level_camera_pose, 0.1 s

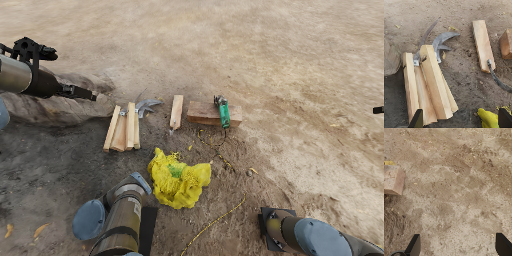R 650 347 258, 1 89 46, 100 2 -6, 88. L -407 337 331, 6 89 46, 99 1 -14, 88. Camera 900, -2 87 50, 100 2 0
R663587315501589546600502494088 L398584333506589546599501486088

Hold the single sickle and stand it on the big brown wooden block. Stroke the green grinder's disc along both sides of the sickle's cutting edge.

R657596332503587549600499495088 L400590343516591538589503455088
